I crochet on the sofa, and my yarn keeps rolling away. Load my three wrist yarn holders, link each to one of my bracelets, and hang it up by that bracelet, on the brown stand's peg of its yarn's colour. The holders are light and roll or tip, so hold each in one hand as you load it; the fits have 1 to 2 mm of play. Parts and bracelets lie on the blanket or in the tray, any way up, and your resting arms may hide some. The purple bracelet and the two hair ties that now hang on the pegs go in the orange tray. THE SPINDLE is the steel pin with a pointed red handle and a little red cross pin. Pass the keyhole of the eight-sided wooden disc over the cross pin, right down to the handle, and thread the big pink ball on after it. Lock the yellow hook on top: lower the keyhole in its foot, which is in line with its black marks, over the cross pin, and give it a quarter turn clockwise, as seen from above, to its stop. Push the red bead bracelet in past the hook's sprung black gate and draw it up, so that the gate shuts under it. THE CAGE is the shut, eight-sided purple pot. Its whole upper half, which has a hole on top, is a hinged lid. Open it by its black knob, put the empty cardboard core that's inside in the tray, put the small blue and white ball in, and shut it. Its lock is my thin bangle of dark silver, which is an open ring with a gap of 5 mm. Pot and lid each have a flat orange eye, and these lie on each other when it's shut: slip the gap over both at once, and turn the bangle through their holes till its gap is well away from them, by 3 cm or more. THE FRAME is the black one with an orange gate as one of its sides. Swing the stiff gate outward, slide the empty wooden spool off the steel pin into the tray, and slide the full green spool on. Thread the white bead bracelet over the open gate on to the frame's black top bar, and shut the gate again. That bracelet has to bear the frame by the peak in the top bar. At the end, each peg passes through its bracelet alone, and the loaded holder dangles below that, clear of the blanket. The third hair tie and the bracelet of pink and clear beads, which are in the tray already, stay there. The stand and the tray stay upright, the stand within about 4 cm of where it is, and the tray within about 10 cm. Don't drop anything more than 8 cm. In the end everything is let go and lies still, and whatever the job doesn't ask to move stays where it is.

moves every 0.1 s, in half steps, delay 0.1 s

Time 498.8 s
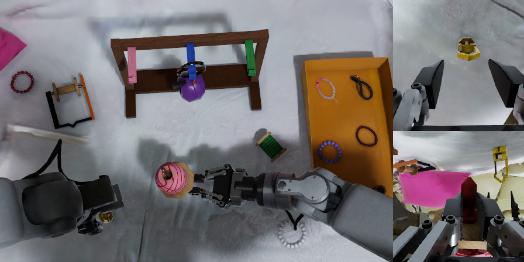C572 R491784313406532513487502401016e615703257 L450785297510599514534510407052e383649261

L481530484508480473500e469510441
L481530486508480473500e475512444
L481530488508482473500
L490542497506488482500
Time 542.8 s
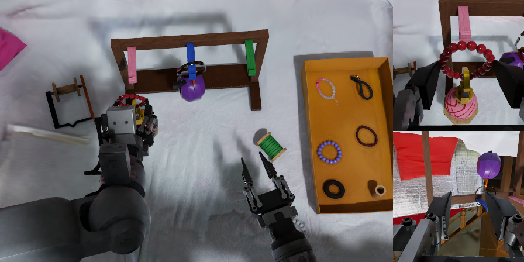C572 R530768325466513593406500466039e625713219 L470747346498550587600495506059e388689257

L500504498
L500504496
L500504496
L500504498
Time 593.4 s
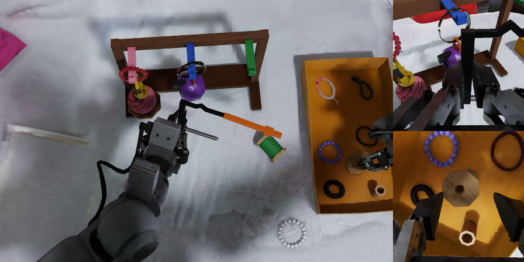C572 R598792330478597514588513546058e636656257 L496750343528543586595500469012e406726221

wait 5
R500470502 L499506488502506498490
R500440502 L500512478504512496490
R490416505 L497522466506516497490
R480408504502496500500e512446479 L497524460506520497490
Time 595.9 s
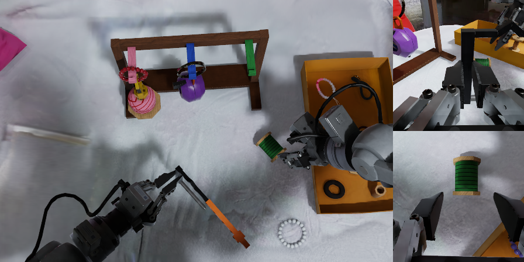C572 R552788335462588528573510567058e627659268 L495764315573519566567501426012e386705209

hold
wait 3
R489526509
R479548516502500502500
R479552514
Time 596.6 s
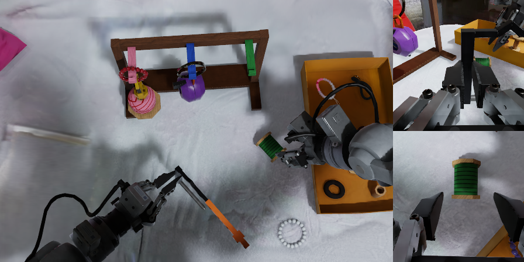C572 R550791337462588529573509568058e625661270 L495764315572520566567501426012e386705209

R489542511
R489532513e485530507
R489526509e488528503
R492522505
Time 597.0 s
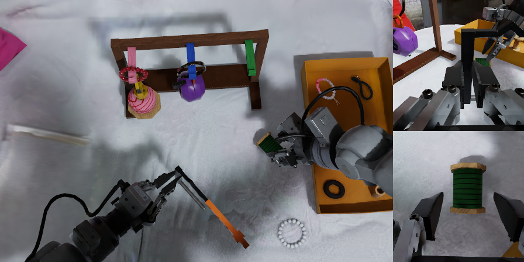C572 R547799339461588529573510568058e621668273 L495764315572520566567501426012e386705209

R494516505
R496512506
R496512504
R496512504
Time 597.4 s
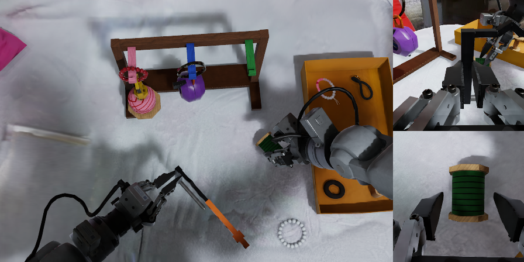C572 R546802340462588529573509568058e619671274 L495764315572520566567501426012e386705209

R494514503
R494512503
R496506502502500500460
R500502500500500500460
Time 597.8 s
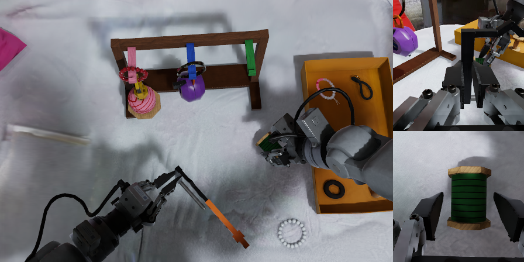C572 R545805341462588529573509568053e617672275 L495764315572520566567501426012e386705209

R500500498500500500460
R500500498500500500463
R500500498500500500463
R500500498500500500463
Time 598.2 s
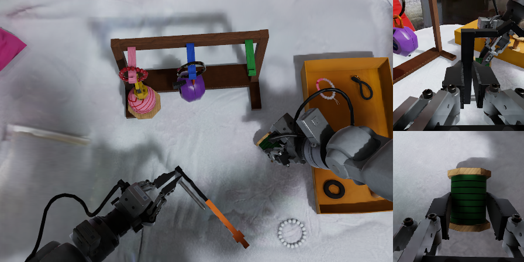C572 R544805341462587530573509568037e617672275 L495764315572520566567501426012e386705209

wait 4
R499468494498500502490
R497434492
R480432474491498509490
R462452453485498517490
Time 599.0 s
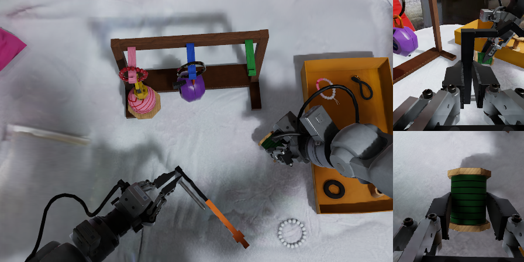C572 R545799340462588529573510568037e620669273 L495764315572520566567501426012e386705209

R467472445483498517490e524500478
R468470447483498515490e524504476
R467468445483500517490
R463468443482500519490
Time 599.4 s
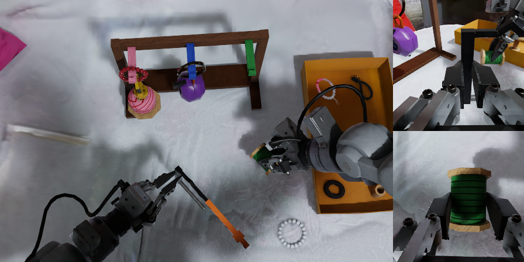C572 R538791329451585517570527566037e625667269 L495764315572520566567501426012e386705209

R467472439483500517490
R467470439481498516490
R467468441481498516490
R469468445483500517490
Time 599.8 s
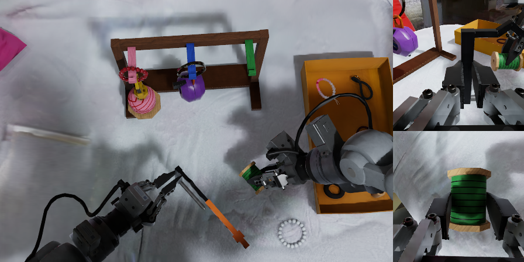C572 R532785316441581506565544562037e628666266 L495764315572520566567501426012e386705209

R469466441482500519490
R469470441482498519490
R465474441481498516490
R463476443481500516490
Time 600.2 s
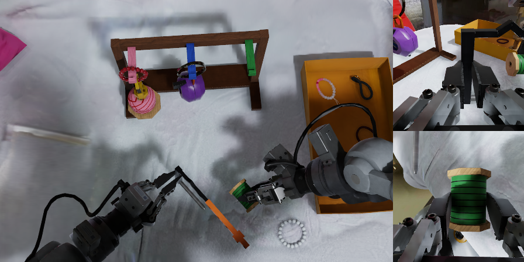C572 R526779305432573496559559556037e630666263 L495764315572520566567501426012e386705209

R464478447483500515490
R470488457487498513490
R470494469489498511490
R474500478489500509490e485504517
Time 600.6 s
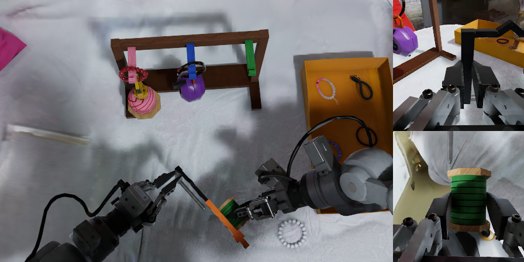C572 R519776295425565487552570549037e630668263 L495764315572520566567501426012e386705209

R479500484491500507490e485498517
R489502489496500504490
R491502493496500504490
R489500491
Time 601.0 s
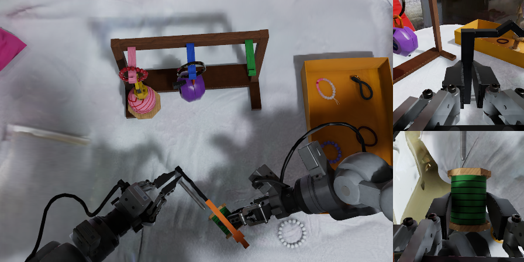C572 R515776292422561484549574546037e628669265 L495764315572520566567501426012e386705209

R487502489496500504490
R487500489496500504490
R487500489494500505490e487498513
R492498497e489494515
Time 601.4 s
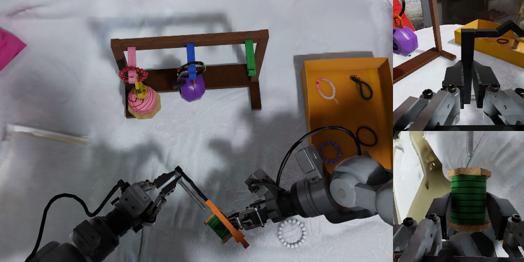C572 R513776290421559483547576544037e627670266 L495764315572520566567501426012e386705209

hold
hold
hold
hold
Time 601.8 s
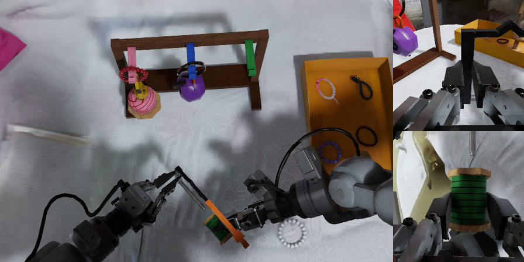C572 R512776289420557482546578542037e626669267 L495764315572520566567501426012e386705209

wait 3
R498504504504502500490
R497506508506504501490
R498508504506504501490
R498506504508504501490
R494504503
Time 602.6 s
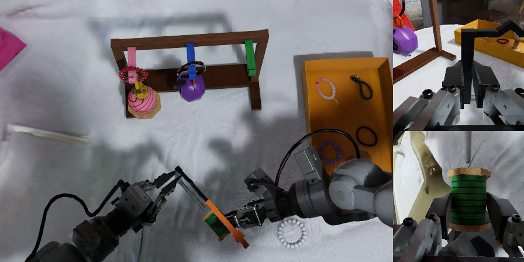C572 R512777291419557486547577544037e626670267 L495764315572520566567501426012e386705209

R492500503
R489500507
R491500511
R491502511
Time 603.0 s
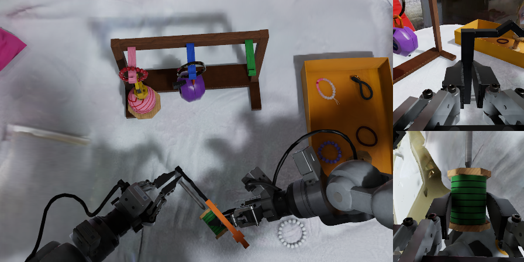C572 R510777292419557488547576545037e626670267 L495764315572520566567501426012e386705209

R491502509
R491502509
R491500511
R491500513
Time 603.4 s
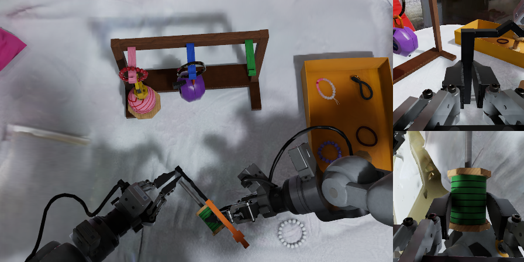C572 R508777294419558488547576545037e624671269 L495764315572520566567501426012e386705209

R491500513
R493500509
R497500506
hold
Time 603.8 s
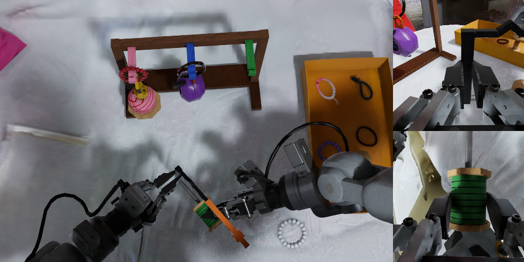C572 R507777296419558488547576545037e623671270 L495764315572519566567501426012e386705209

hold
R489500515
R476500528
R471500534
R478500528
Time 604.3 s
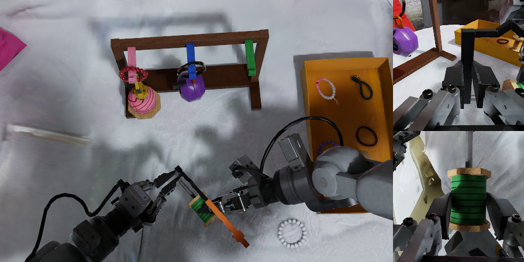C572 R504777299419558488547576545037e620672272 L495764315572519566567501426012e386705209

R482500523
R489500513
R491500513
R491498513
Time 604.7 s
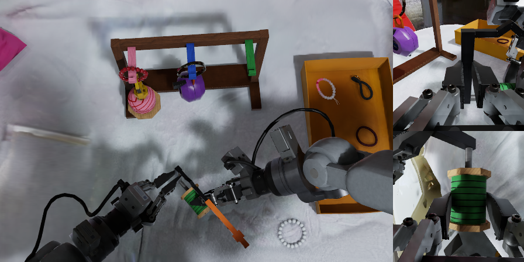C572 R501778302419558487547576545037e617673274 L495764315572520566567501426012e386705209

R489498515
R489498515
R489498515
R489498515
